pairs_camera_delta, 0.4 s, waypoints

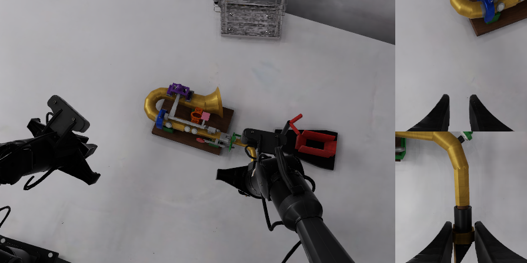R 112 107 859, -6 19 98, 98 18 3, 18. L -215 28 804, 35 -8 93, 75 62 -23, 18. Camera 899, 0 -34 -94

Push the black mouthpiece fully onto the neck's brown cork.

R: position x=+0 y=-7 z=+1 rotation rx=+2.0 ry=-0.4 rz=+0.1 grip=-18 | L: position x=+0 y=+0 z=+0 grip=-1
